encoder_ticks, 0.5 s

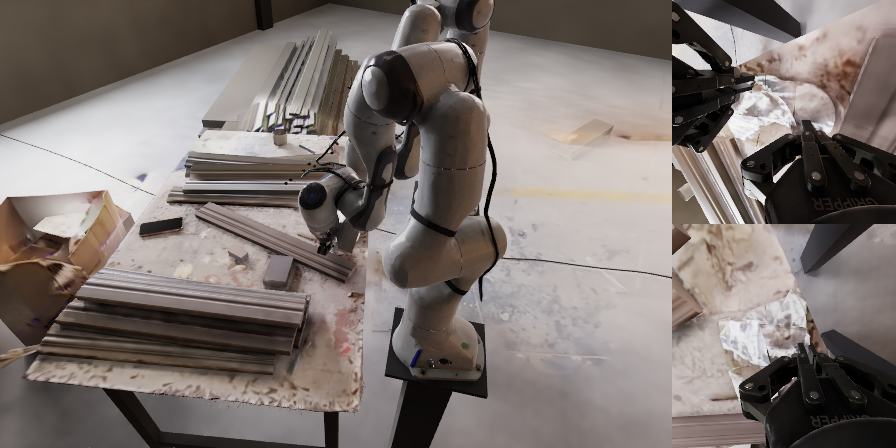R joints 47 1 -1 -166 1 165 -26, 231 -65 30, -1 -2 -100, -94 34 1, 8. L joints -56 12 14 -152 -95 157 55, 302 18 19, -2 -46 -89, 13 88 -46, 0. Camera 79 893 901, 17 -73 -66, -97 -23 0
2581,2054,2040,156,2054,3926,1753,8,1412,2186,2206,323,969,3829,2679,0

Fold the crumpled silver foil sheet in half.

2592,2059,2035,151,2054,3949,1766,2,1418,2219,2207,340,954,3815,2710,0
